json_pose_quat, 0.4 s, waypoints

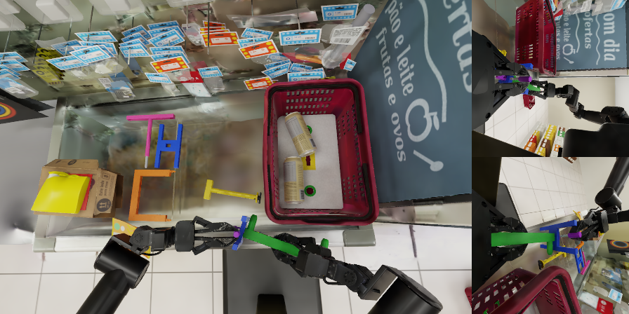R 207 -33 90, 22 68 -70, 94 -33 -2, 29. L 244 92 179, 1 -98 -20, -100 0 -2, 15. Camera 296 -6 882, 24 12 -96, -1 -99 -13
{"right": {"position": [0.207, -0.033, 0.090], "rotation": [0.231, -0.753, -0.532, -0.311], "gripper": 0.029}, "left": {"position": [0.244, 0.092, 0.179], "rotation": [0.440, 0.545, -0.552, 0.453], "gripper": 0.015}}

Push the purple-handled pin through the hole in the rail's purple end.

{"right": {"position": [0.207, -0.034, 0.089], "rotation": [0.230, -0.753, -0.532, -0.310], "gripper": 0.000}, "left": {"position": [0.248, 0.092, 0.177], "rotation": [0.437, 0.544, -0.552, 0.455], "gripper": 0.000}}
